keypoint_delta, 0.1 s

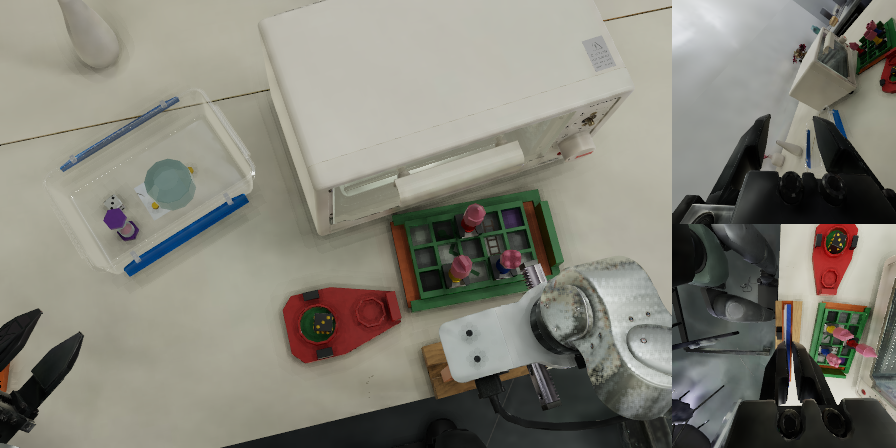R 155 679 65, -21 97 -10, -28 4 96, 4. L -229 612 70, 65 -5 76, 37 89 -25, 43. Camera 819, 0 97 26, 100 0 0

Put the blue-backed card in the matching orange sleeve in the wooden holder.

R501506506498501503501500494 L500500500502504499498496501
